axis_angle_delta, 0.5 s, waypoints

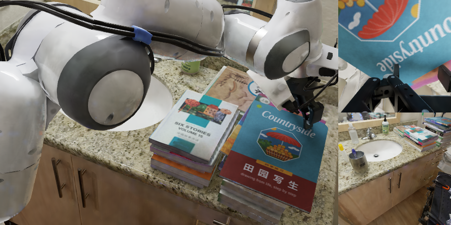R 649 354 201, 32 0 -95, -21 97 -7, 60. Camera 210 -266 813, 13 72 -68, 99 -10 8

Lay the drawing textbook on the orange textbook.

position: -2.5 -2.0 4.6; rotation: 0.32 0.61 -0.73 13.8
